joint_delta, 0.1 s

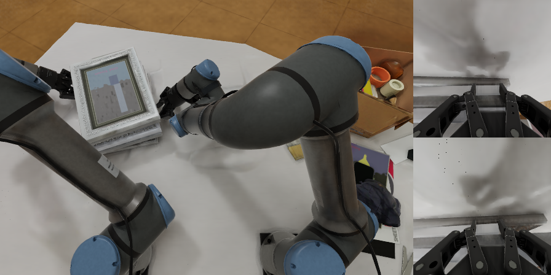R joints -51 -132 -102 -9 128 129, 527 213 30, -11 71 -70, -99 -15 0, 50. L joints -41 -134 -76 -84 57 -51, 625 544 39, 18 -62 -76, 96 28 0, 51. Camera 79 -5 754, 42 1 -91, 2 -100 0

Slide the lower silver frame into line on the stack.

R506502494516492512499 L494496506496502505499
